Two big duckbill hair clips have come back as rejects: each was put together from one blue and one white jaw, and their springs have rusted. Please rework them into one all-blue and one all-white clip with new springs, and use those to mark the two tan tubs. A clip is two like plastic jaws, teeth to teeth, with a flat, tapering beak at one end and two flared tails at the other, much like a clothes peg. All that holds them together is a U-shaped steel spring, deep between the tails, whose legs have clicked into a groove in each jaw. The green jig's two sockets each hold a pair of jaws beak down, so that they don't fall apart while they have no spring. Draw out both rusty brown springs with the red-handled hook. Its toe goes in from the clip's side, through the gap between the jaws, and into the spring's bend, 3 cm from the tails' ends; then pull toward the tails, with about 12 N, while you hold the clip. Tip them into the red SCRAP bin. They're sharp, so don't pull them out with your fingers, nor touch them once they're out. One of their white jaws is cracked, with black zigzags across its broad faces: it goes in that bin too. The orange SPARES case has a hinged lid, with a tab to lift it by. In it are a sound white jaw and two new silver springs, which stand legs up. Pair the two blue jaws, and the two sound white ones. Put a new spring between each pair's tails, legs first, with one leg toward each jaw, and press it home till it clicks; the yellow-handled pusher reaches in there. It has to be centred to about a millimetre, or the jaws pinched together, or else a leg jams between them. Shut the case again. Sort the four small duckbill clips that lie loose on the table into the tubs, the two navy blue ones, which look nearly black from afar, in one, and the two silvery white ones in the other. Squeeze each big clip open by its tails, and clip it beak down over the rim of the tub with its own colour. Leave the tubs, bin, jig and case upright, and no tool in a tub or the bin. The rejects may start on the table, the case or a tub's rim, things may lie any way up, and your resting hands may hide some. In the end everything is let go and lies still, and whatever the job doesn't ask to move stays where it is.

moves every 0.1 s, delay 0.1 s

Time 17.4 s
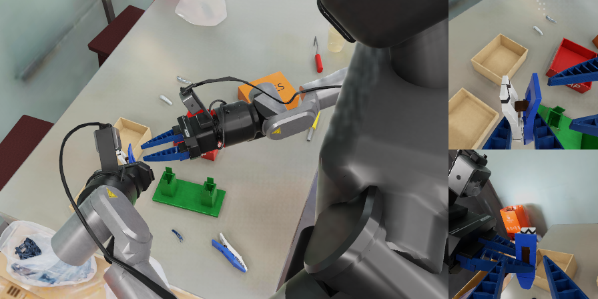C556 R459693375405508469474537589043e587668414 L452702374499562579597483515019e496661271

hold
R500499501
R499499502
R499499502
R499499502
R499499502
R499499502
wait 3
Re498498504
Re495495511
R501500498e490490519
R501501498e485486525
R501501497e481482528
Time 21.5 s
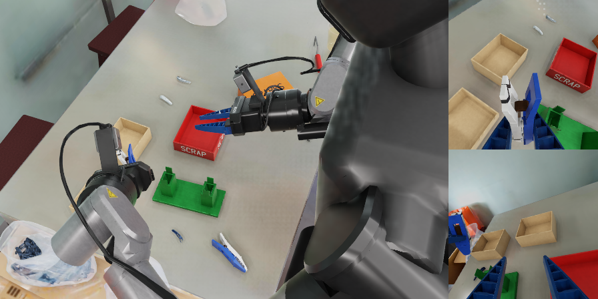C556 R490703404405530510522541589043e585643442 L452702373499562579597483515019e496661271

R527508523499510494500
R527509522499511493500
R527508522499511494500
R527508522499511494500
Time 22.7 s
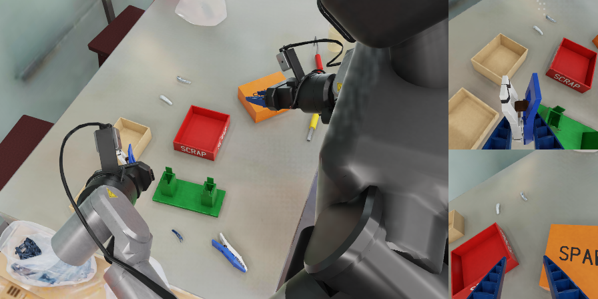C556 R522713434431553549570532564043e597634444 L452702373499562579597483515019e496661271

R527508522498511494500
R526507522499511494500
R527508522499510494500
R525507522499510495500
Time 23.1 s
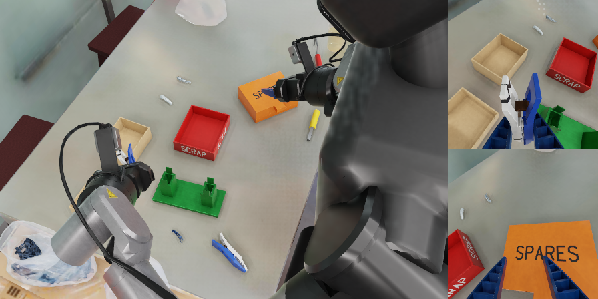C556 R532716442443560556580527553043e599631445 L452702373499562579597483515019e496661271

R526508523499511494500
R526507524500511494500
R526507524500510494500
R527507524499510494500
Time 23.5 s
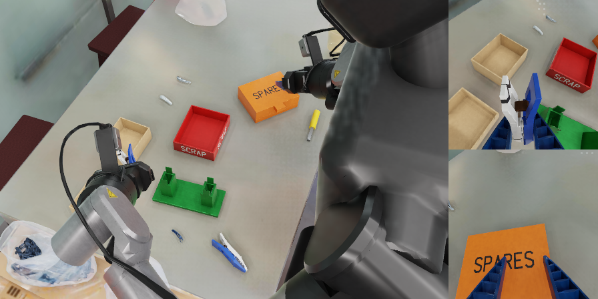C556 R544720453459565564591519538043e600627446 L452702373499562579597483515019e496661271

R526507524499510494500
R526507524499510494500
R526508523499510495500
R525507524500509495500
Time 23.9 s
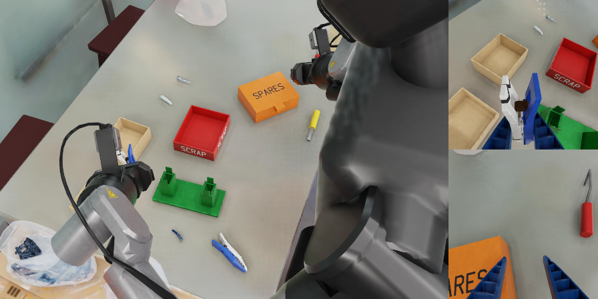C556 R556723462475569568597512523043e600624447 L452702373499562579597483515019e496661271

R526507523500509494500
R515504514500505497500
R511503512500504498500
R515505514499506497500
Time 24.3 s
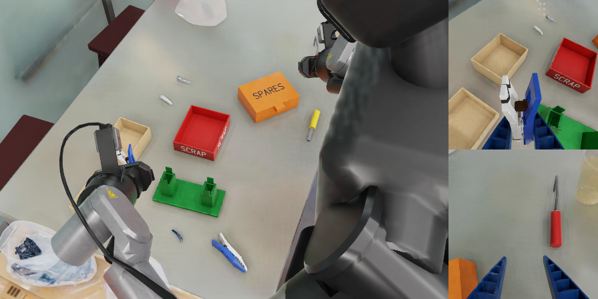C556 R563725469485571569599507515043e600622448 L452702373499562579597483515019e496661271

R516504515499506497500
R507502509500503499500
R506502507500502499500
R507503507500503498500
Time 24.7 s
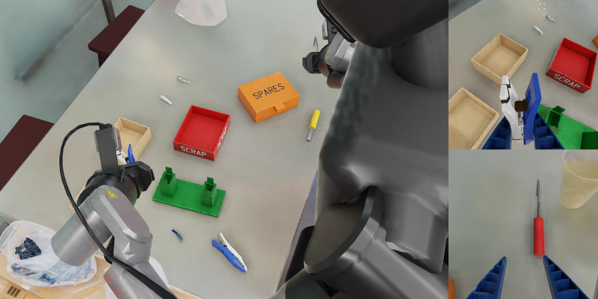C556 R568726473492572569600504508043e600620448 L452702373499562579597483515019e496661271

R508502507500503498500
R505501506
R504501505500502499500
R505502504
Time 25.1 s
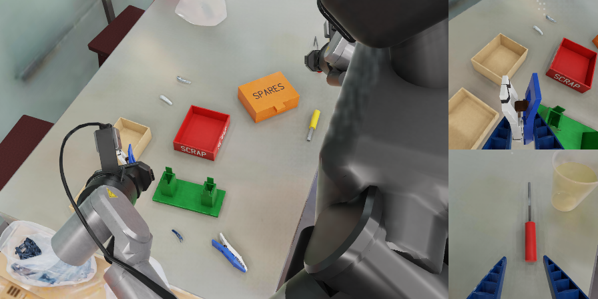C556 R571727476496572570600501505043e600620448 L452702373499562579597483515019e496661271

R503502503500501500500
R504502503499501500500
R505502503499502499500
R503501502
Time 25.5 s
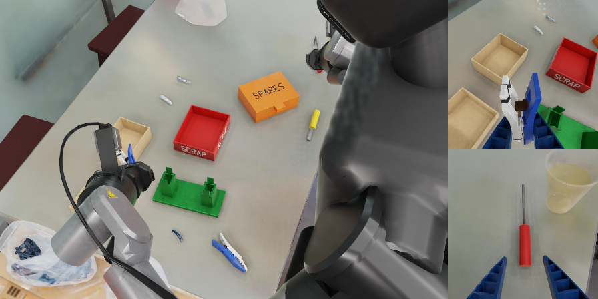C556 R573728478499572569600500502043e600620448 L452702373499562579597483515019e496661271

hold
hold
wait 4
R499507507500499500500
R497512512
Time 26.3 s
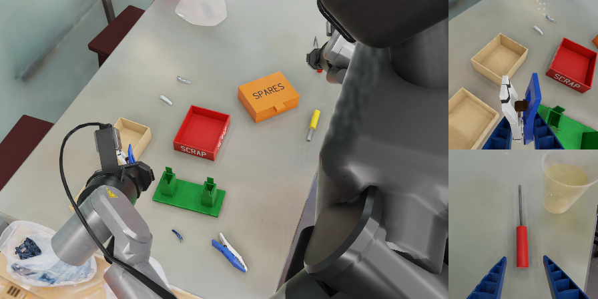C556 R573728478499572569600500502043e600620448 L452702373499562579597483515019e496661271

R497511512501499499500
R498507506
R500506504
R501507505
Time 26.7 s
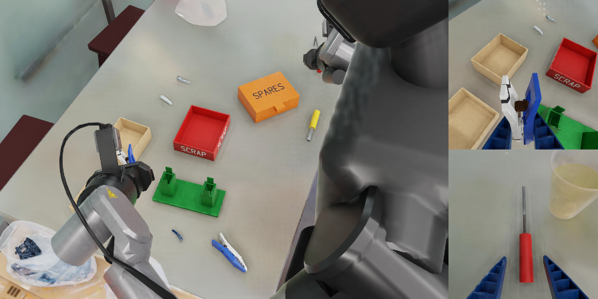C556 R572732482499572570600499503043e599623448 L452702373499562579597483515019e496661271

R501507506
R500505504
R500504504
R500505503
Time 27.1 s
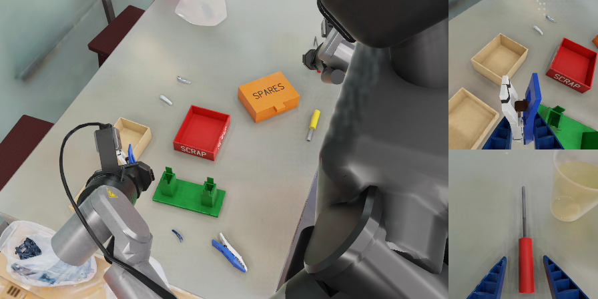C556 R572734484499572570600499503043e599624447 L452702373499562579597483515019e496661271

R501505504
R500505503
R500502501500500500460
R501501499500500500460
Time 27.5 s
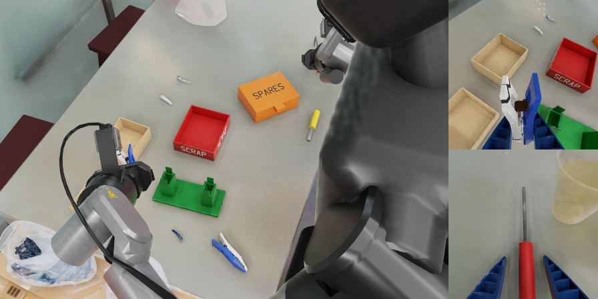C556 R572736486499572570600499503028e598625447 L452702373499562579597483515019e496661271

R501501499500500500473
R501501499500499500485
R501501499500499500485
R501501499499500500485
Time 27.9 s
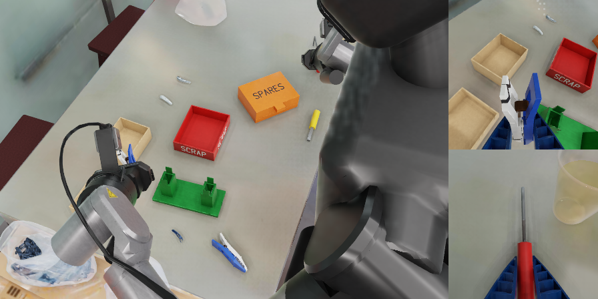C556 R571736486498571570600500503016e598625447 L452702373499562579597483515019e496661271

R502501499
R502501499
R501501499
R501501499
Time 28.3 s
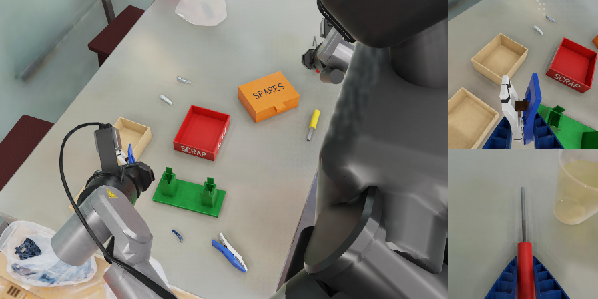C556 R571736486498572570600500503016e598624447 L452702373499562579597483515019e496661271

R501501499
R501501499
R501501499
R501501499
R501494499 L503486503501502506490
R501487499 L505471506503504512490
R500486500 L506471506503504512490
R498476499500499501490 L506474506502504513490
R495464496498499502490 L508471509503505517490
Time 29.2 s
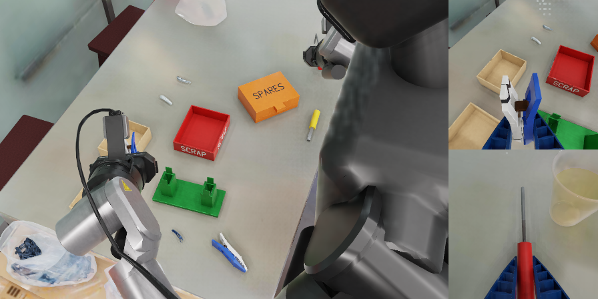C556 R572730485498573568600500503016e599618448 L454691376493559581600500509019e497660269

R492461494496498503490 L510477511503505515490
R489464491494497504490 L510487509502504512490
R489465490493497504490 L509490509502504512490
R492476494496498503490 L507493507502503507490
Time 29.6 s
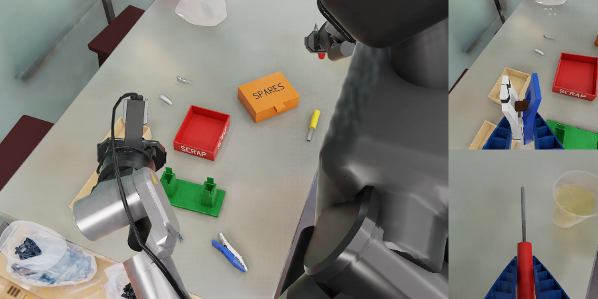C556 R569716481492579561600505506016e600602449 L457684380486554583598520503019e498661267

R492476494497498503490 L507495507502503507490
R490470490494497503490 L507495508502503510490
R488464491494497504490 L510495510502504511490
R491475496497498503490 L507497507502503507490
